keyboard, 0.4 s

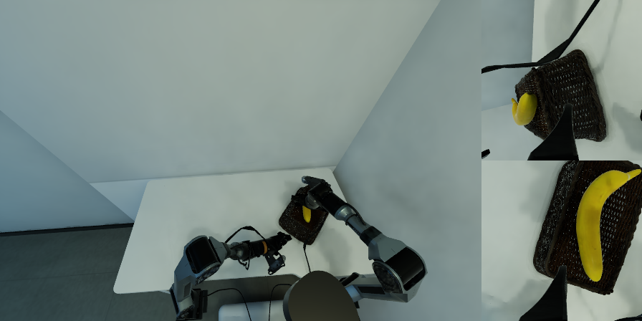R 281 758 378, 14 95 28, 96 -6 -28, 79. L 169 883 252, 80 54 28, -48 84 -25, 72. Camera 962, -3 76 65, 100 3 0

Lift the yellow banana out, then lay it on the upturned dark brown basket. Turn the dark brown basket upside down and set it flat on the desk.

R> r1 s1
